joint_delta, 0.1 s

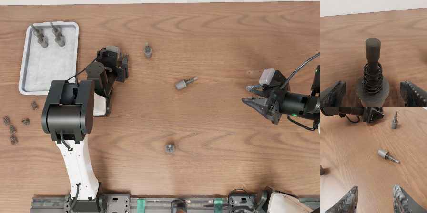R joints -15 76 57 -52 -58 -67, 287 -184 211, 40 77 -50, 88 -47 -3, 36. L joints 0 129 49 61 13 4, 512 212 29, 92 -23 -32, -25 -97 -1, 53. Camera 28 39 888, 32 2 -95, 0 -100 -2

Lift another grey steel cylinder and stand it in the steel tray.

R506504502501502502499 L497514518488495493478
